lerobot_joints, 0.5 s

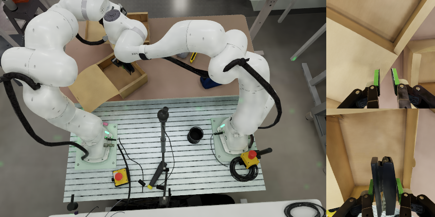R joints 48 27 16 -85 -8 112 32, 335 195 129, 0 1 -100, 59 -80 -1, 37. L joints -24 -1 10 -120 0 120 44, 526 279 140, 0 0 -100, -83 -56 0, 21. Camera -295 28 1081, 35 -2 -94, -6 -100 0
{"right_j1.pos": 48.2, "right_j2.pos": 27.0, "right_j3.pos": 16.3, "right_j4.pos": -84.8, "right_j5.pos": -7.6, "right_j6.pos": 111.7, "right_j7.pos": 31.9, "right_grip.pos": 45, "left_j1.pos": -23.7, "left_j2.pos": -0.9, "left_j3.pos": 10.1, "left_j4.pos": -120.2, "left_j5.pos": 0.4, "left_j6.pos": 119.9, "left_j7.pos": 43.7, "left_grip.pos": 25}

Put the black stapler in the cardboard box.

{"right_j1.pos": 50.0, "right_j2.pos": 30.2, "right_j3.pos": 15.8, "right_j4.pos": -80.0, "right_j5.pos": -8.4, "right_j6.pos": 109.8, "right_j7.pos": 35.2, "right_grip.pos": 0, "left_j1.pos": -23.7, "left_j2.pos": -0.9, "left_j3.pos": 10.1, "left_j4.pos": -120.2, "left_j5.pos": 0.4, "left_j6.pos": 120.0, "left_j7.pos": 43.8, "left_grip.pos": 25}
